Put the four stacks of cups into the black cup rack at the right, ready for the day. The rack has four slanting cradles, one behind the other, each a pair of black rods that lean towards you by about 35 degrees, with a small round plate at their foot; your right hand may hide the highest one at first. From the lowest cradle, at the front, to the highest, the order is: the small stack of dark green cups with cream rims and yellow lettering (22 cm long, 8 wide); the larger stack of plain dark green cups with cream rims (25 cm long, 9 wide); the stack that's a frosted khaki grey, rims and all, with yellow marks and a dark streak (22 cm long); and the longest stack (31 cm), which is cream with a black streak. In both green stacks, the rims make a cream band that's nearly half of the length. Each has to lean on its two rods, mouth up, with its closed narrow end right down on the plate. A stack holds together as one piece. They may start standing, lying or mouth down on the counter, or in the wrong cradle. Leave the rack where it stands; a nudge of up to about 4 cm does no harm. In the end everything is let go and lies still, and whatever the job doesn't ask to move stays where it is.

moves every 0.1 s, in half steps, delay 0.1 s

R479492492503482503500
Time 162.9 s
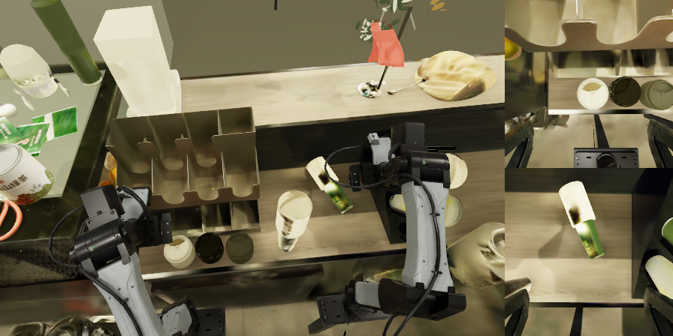C555 R571665354495588547599500512098 L430664316493586550599502511098

R457484482508466503500
R421468457517438508500
R389452434525418511500
R364444412532400512500
R352446400533390514500
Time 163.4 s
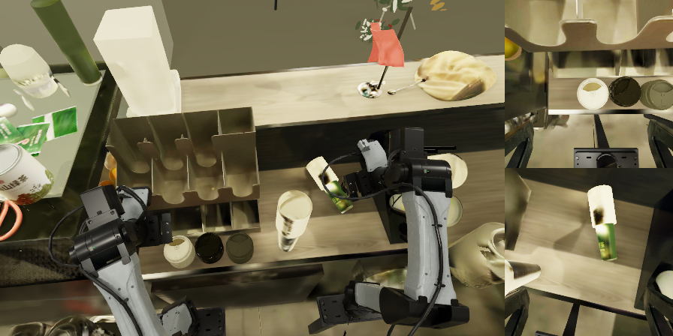C555 R561661347480585548592499539098 L430664316493586550599502511098

R352470402522392514500
R359490408513398514500
R382522433499424512500
R402542454491448509500
R426540483497470508500
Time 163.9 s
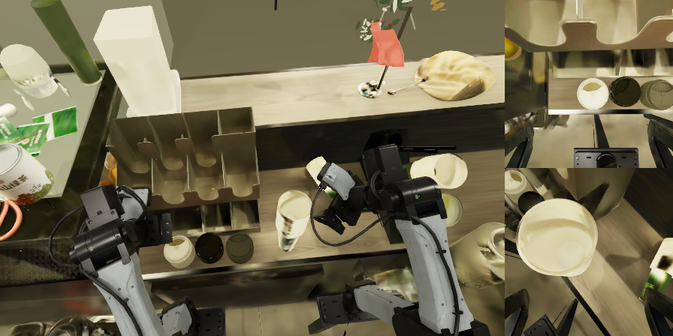C555 R535660329449580532551498586098 L430664316493586550599502511098

R445532499502484510500
R469514499501494508500
R485502491499498507500
R491492491501500506500
R492490493501500506500
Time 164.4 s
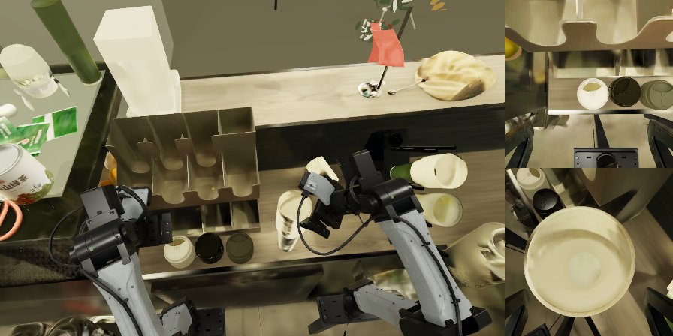C555 R527667329445579526541500591098 L430664316493586550599502511098

R493490494501500506500
R493490494
R493490494
R493492494
R494496496
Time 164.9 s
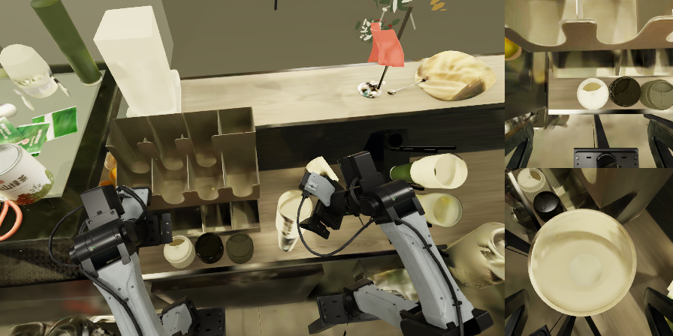C555 R527666329444578526542500591098 L430664316493586550599502511098

R497498499
hold
hold
hold
hold
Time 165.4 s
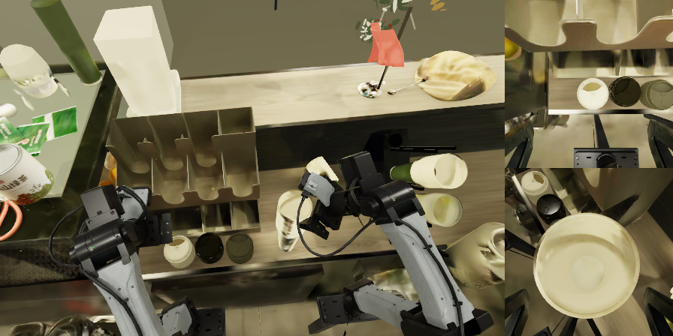C555 R526666328442578526541501591098 L430664316493586550599502511098

R495512502500502500500
R487524506499504498500
R479536507
R477542513497506497500
R479546516498506495500
R481544515498506495500
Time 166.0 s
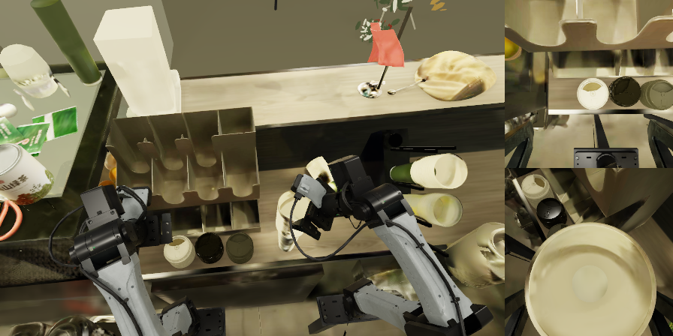C555 R521670330440576526540501592098 L430664316493586550599502511098

R484538514499504494500
R487534510
R494524507498502495500
R501518506498504495500
R501514506498504495500
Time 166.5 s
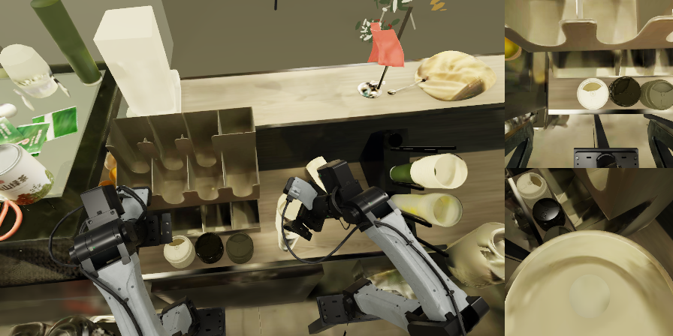C555 R517675331440576526540500592098 L430664316493586550599502511098

R502514505498504495500
R502512505498502495500
R502512505
R502512504
R503508503
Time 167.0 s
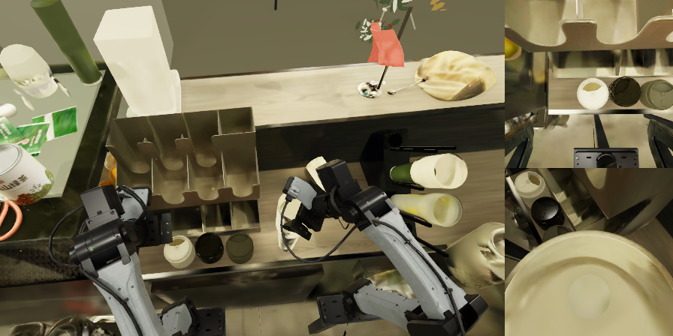C555 R517676332441577526541501591098 L430664316493586550599502511098

R503502501
hold
hold
hold
hold
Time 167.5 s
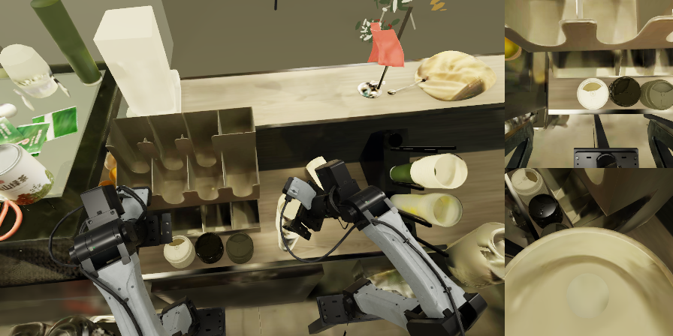C555 R518677332442577526541500591098 L430664316493586550599502511098

R500500500500500500472
R500498500500500500472
R500498500500500500479
R500498500500500500479
R500498500501500502479
R497482508503498501490
R494464516
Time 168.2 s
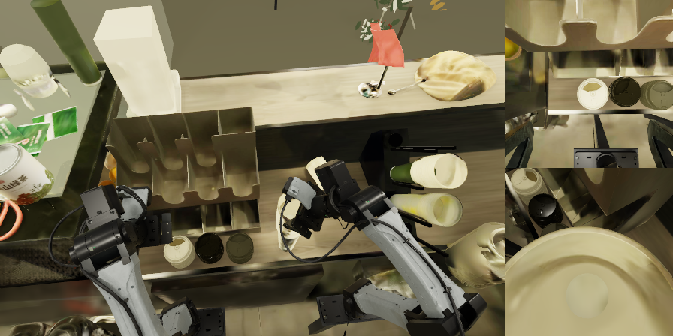C555 R518677332442578526541500591091 L430664316493586550599502511098

R501432532506500504490
R508402547511504506490
R539366561524516515490
R568348568533528520490
R600352560536538521490
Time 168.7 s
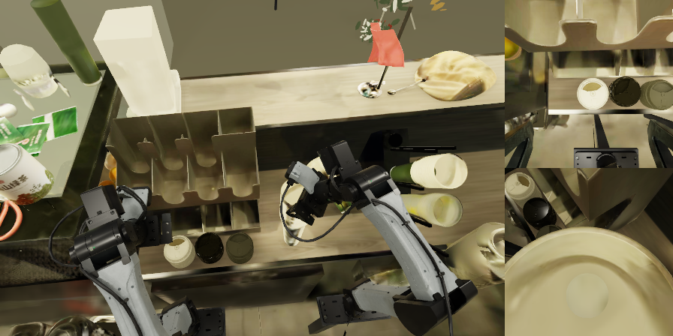C555 R524664341447579531551500586091 L430664316493586550599502511098

R609360552535542524490
R617368546535544524490
R619372540538546525490
R619374536540546526490
R620376533540544526490
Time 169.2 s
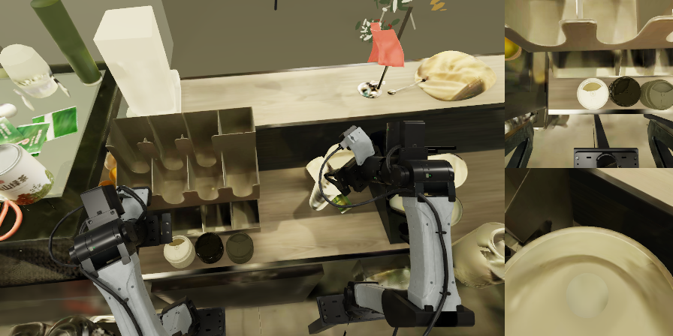C555 R550646352458568560579495561091 L430664316493586550599502511098

R621374531541544528490
R623374530541542528490
R624380523541538528490
R625384518542534525490
R627392515541528523490
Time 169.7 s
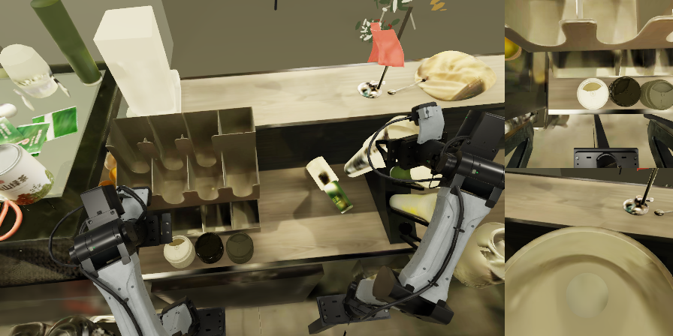C555 R582629361479550584597500524091 L430664316493586550599502511098

R629400509540526521490
R623422506537520514490
R615440503532514507490
R578460498525506502490
R547470496521500497490
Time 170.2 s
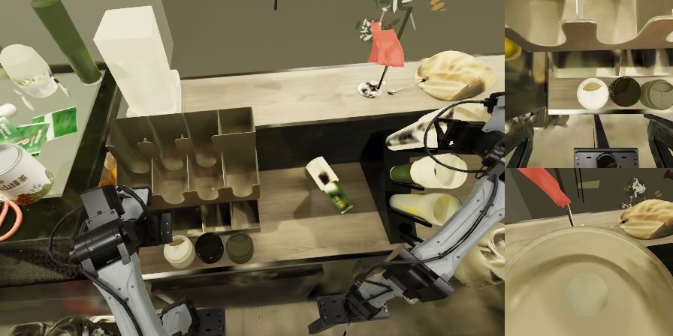C555 R618621367498533594600509499091 L430664316493586550599502511098

R514470492517496494490
R493472490514492496490
R482468490512490497490
R482464489513492494490
R483464488513492494490
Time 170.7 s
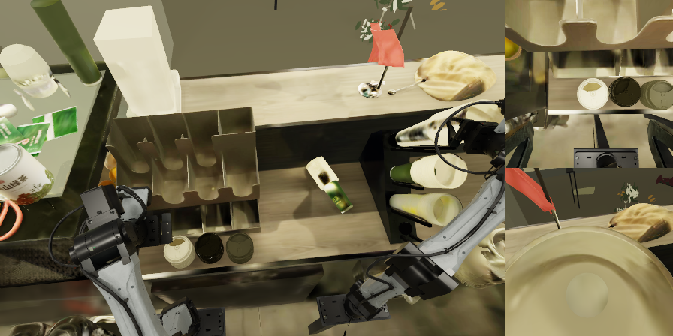C555 R621622367500531595600509497091 L430664316493586550599502511098

R485464487513492494490
R483470488511494495490
R482474490506496495490
R485480491505498496490
R488486492
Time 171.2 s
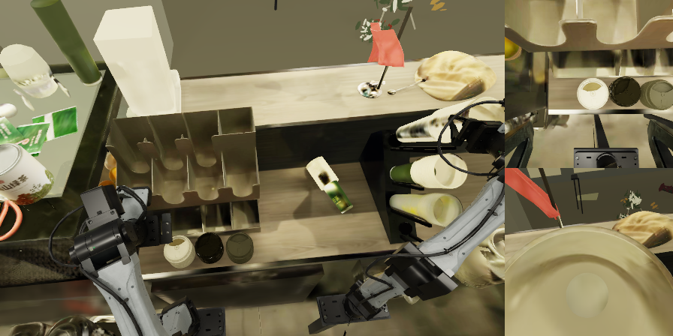C555 R621619367497527596600508500091 L430664316493586550599502511098

R493490494
R498494496
hold
R505502502
R505502502
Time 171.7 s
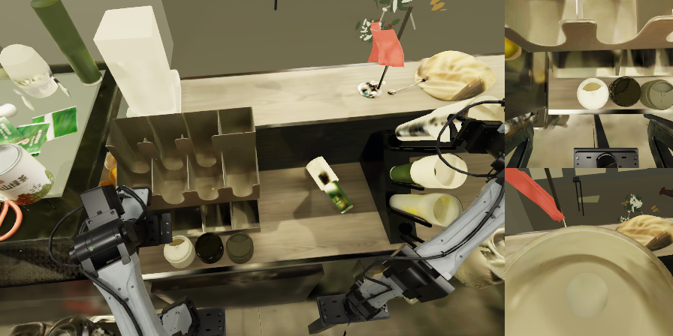C555 R619617365497526597600507501091 L430664316493586550599502511098

R505502502
R505502502
R505502502
R505502502
R505502502
R505502502
R504502500
R504516505499498498490
R504532505500494496490
R507556510500492496490
R503574512498490496490
R494564511499488494490
R484550509501486493490
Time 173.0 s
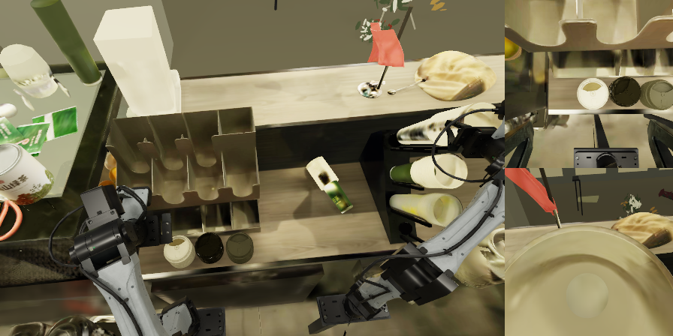C555 R623626368497526597600504502091 L430664316493586550599502511098

R477532508501486493490
R478534510500488496490
R484530509497492499490
R487526506496494500490
R488522503
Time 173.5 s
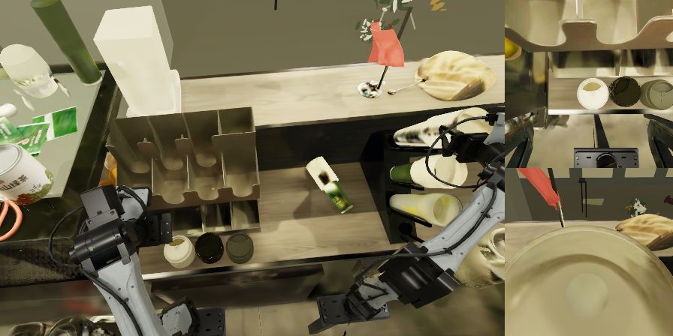C555 R622630369493523597600500507091 L430664316493586550599502511098

R490520502
R490522502
R490520502
R492518501
R496514500
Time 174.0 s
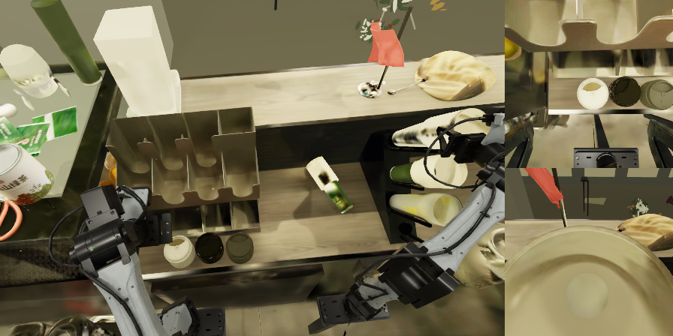C555 R621631370491524597600499509091 L430664316493586550599502511098

R500510500
R502506499
R502506499
R502506499
R502506499
R504506500
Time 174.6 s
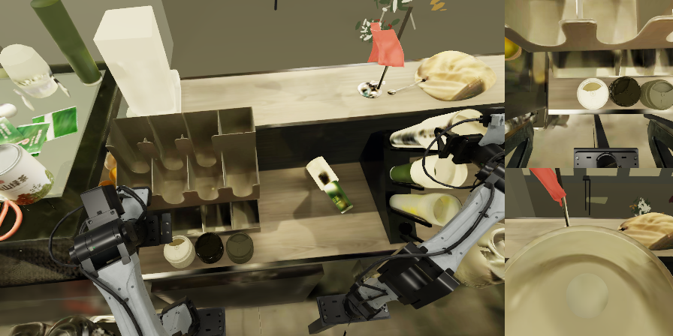C555 R620632370491525597600499510091 L430664316493586550599502511098

R503506501
R503504501
R503504501
R503504501
R503504501
R503504501499502503514
R503504501499502503508
R503504501499502503507
hold
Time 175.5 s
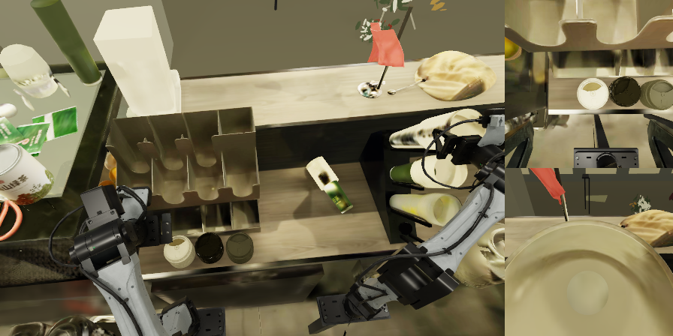C555 R620633370491526596600500509098 L430664316493586550599502511098

R501496502
R500496500
R499494487503498497500
R498494477505496496500
R497494464504494494500
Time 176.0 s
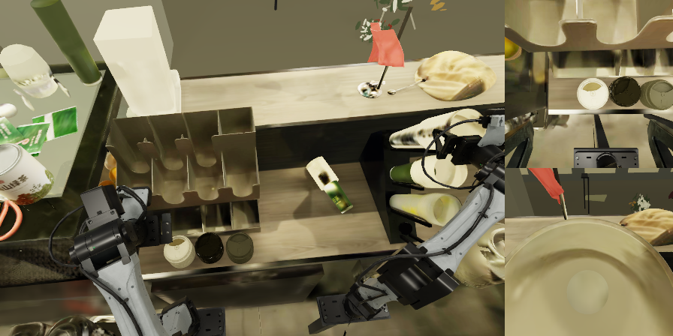C555 R620633369492526596600501508098 L430664316493586550599502511098

R495494454504492494500
R491492442506488489500
R490486434510484482500
R495500412509486476500
R501512396509490472500
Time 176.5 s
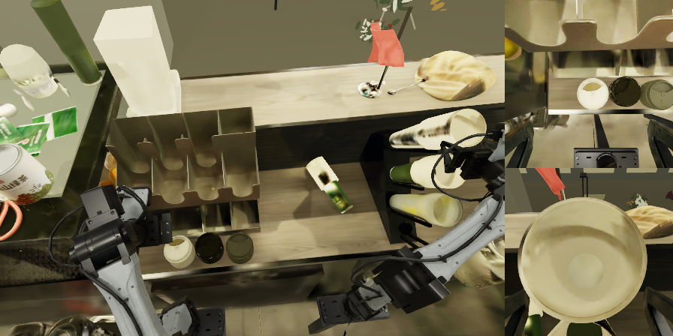C555 R622633358493526596600500508098 L430664316493586550599502511098

R500544393504498480500
R496572399500502489500
R491584436496502502500
R494582468496502506500
R490564507499500507500
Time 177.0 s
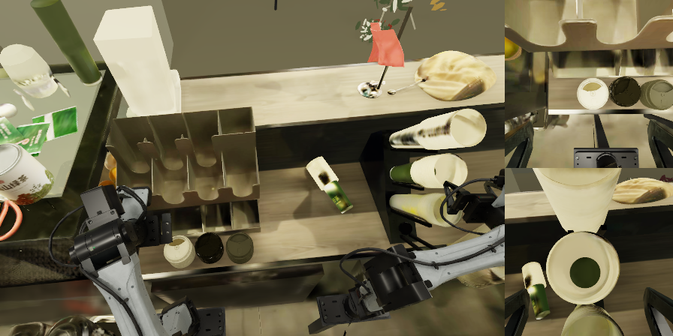C555 R622650337497532595600506501098 L430664316493586550599502511098

R492548530498500505500
R492524541500496500500
R490512546503494497500
R496506530
R493506514
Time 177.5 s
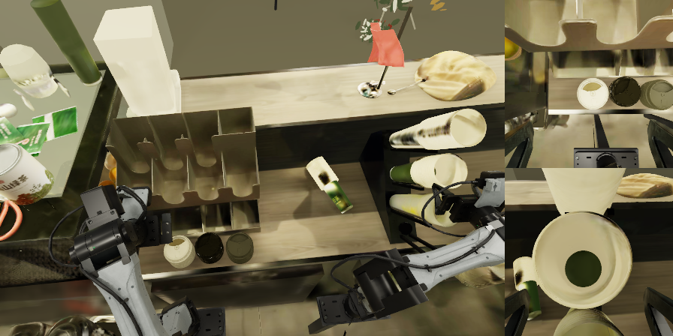C555 R622655343498531595600498503098 L430664316493586550599502511098

R495504504499500507500
R495502504
R496500506
R495500504
R497500503
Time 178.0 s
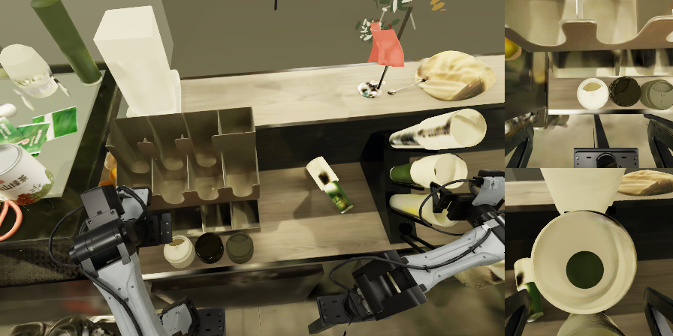C555 R621656344498532595600500502098 L430664316493586550599502511098

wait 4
R500504515499498503500
R502510528496500506500
R504518538497500508500
R508528542494504511500
R507530545493504510500
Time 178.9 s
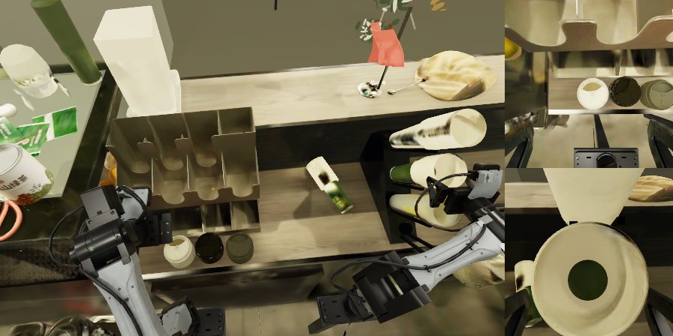C555 R620656350495531595600498506098 L430664316493586550599502511098

R505528546494504507500
R506524537498504505500
R505522531498504505500
R507520516496504506500
R508516507496504506500
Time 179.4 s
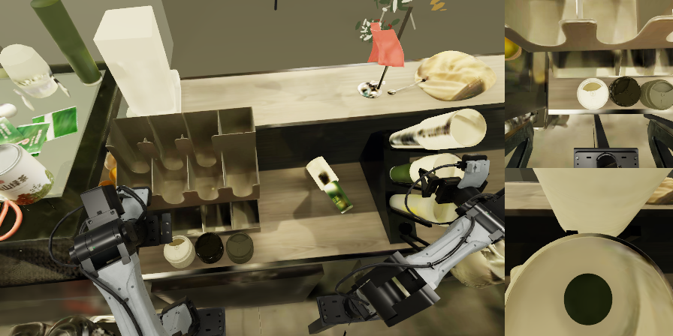C555 R619658357494530595600498507098 L430664316493586550599502511098

R508514503495504504500
R508512503495504504500
R508512503
R510512502
R507508501
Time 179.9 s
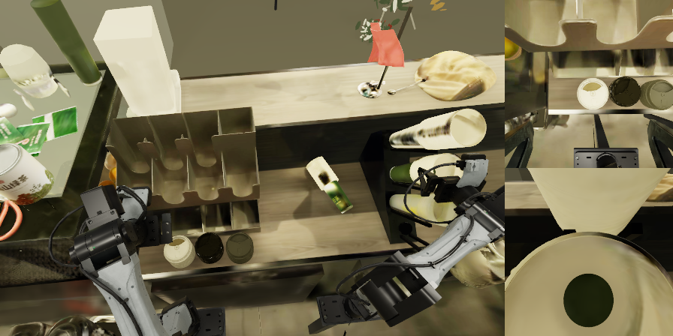C555 R619659358494531595600500506098 L430664316493586550599502511098

R504506500
hold
hold
hold
hold
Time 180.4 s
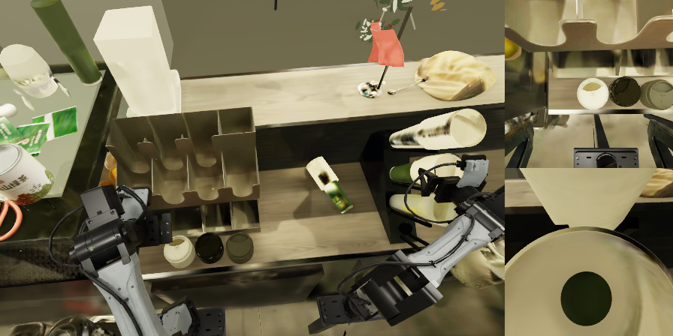C555 R620660358495532595600500505098 L430664316493586550599502511098

R500500500500500500472
R500500500500500500472
R500500500500500500479
R500500500500500500479
R500500500500500500479
R500486496501502502490
R501472488501504502490
R503460481502506504490
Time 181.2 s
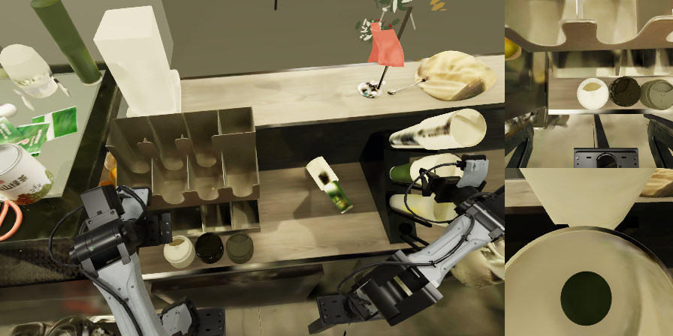C555 R620660358495532594600500505092 L430664316493586550599502511098

R502448475503508503490
R501438469505508502490
R502428460507510501490
R502418455508512499490
R499408454509512496490
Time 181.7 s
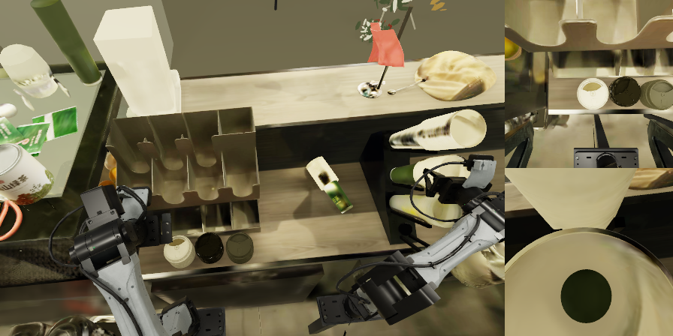C555 R621657354497536593600508500092 L430664316493586550599502511098

R493390455514510496490
R488380455516508497490
R472378449520508506490
R458380446525506517490
R434408451521508537490
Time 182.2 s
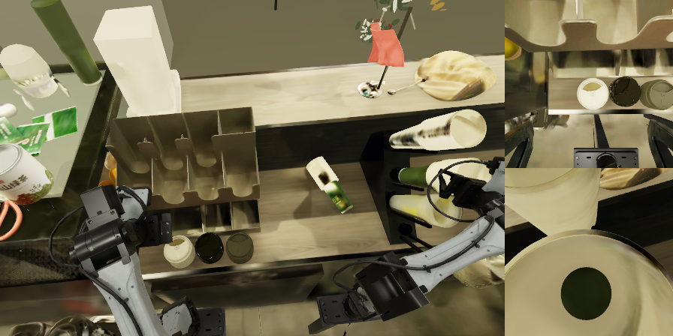C555 R623648345505538592597520487092 L430664316493586550599502511098

R413430458516510550490
R390476480501508565490
R384508496489508573490
R377548514475504575490
R376582526464500580490
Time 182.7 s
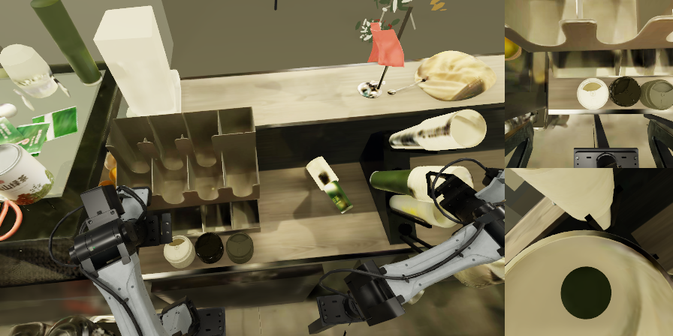C555 R606648340496545589579557475092 L430664316493586550599502511098

R382604530453500581490
R391612530447502577490
R396616527441504573490
R400618528437506568490
R409624526431510566490
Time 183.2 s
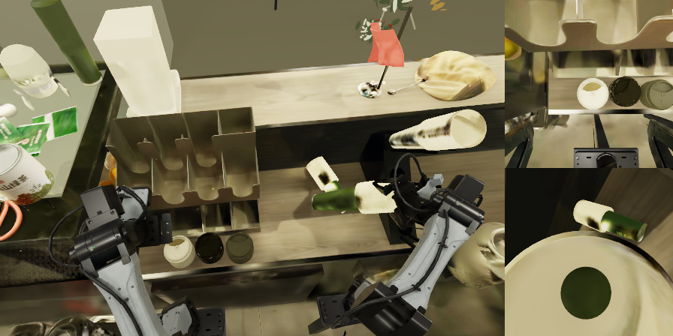C555 R581675346463567564548573451092 L430664316493586550599502511098

R411628523428512563490
R417630516426514560490
R418630513425516558490
R428628506435514549490
R436624505444510541490
